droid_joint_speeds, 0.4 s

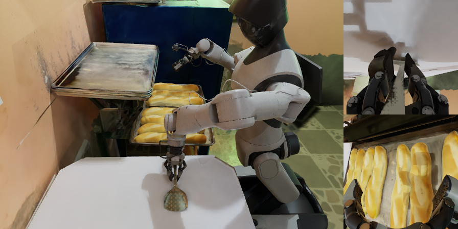R joints -105 -36 139 -121 0 10 65, 410 -411 218, 80 31 -52, 8 -90 -42, 121. L joints -26 -57 45 -97 15 -33 -73, 415 314 26, 5 49 -87, -100 9 0, 13. Camera 435 916 786, -1 -82 -57, -100 1 0

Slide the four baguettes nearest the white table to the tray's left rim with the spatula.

[0.00, 0.00, 0.00, 0.00, 0.00, 0.00, 0.00, 0.00, 0.00, -0.02, 0.01, 0.00, -0.01, 0.01, -0.01, 0.50]
